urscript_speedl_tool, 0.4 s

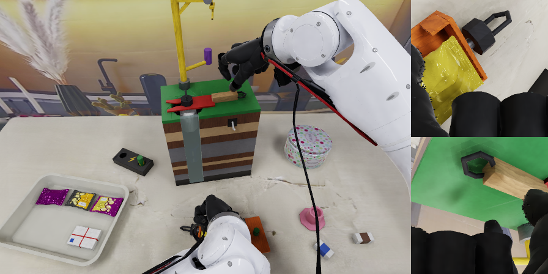R 47 346 508, -42 90 -7, 16 0 -99, 30, tips -33 -124 207, -20 -154 204, -30 -119 117, -5 -123 123, 0 -119 94. L -18 626 275, -23 97 0, -2 -1 100, 48, tips -18 109 223, -7 165 213, -11 112 130, -3 124 111, 16 121 105. Camera 673, -3 72 69, 100 4 0

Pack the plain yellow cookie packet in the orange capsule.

speedl(in_tool([0.000, 0.000, 0.000, 0.00, 0.00, 0.00]), a=5) # right
rq_move(169) # right
set_thumb([0.000, 0.000, 0.000]) # right
set_index([0.000, 0.000, 0.000]) # right
set_middle([0.000, 0.000, 0.000]) # right
set_ring([0.000, 0.000, 0.000]) # right
set_little([0.000, 0.000, 0.000]) # right
speedl(in_tool([-0.010, -0.001, 0.040, 0.00, 0.00, 0.00]), a=5) # left
rq_move(249) # left
set_thumb([0.000, 0.000, 0.000]) # left
set_index([0.000, 0.000, 0.000]) # left
set_middle([0.000, 0.000, 0.000]) # left
set_ring([0.000, 0.000, 0.000]) # left
set_little([0.000, 0.000, 0.000]) # left
